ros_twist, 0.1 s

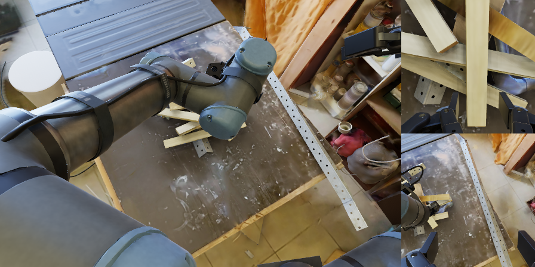R 369 -347 439, 49 -1 -87, -2 -100 -1, 88. L 456 -169 73, 9 6 -99, 58 -82 0, 48. Camera 91 -13 779, 43 -11 -90, -13 -99 6

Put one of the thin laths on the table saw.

right_twist: {linear: {x: 0.000, y: 0.000, z: 0.000}, angular: {x: 0.00, y: 0.00, z: 0.00}}
right_gripper: {position: 0.088}
left_twist: {linear: {x: 0.003, y: 0.007, z: -0.059}, angular: {x: 0.00, y: 0.00, z: 0.00}}
left_gripper: {position: 0.047}
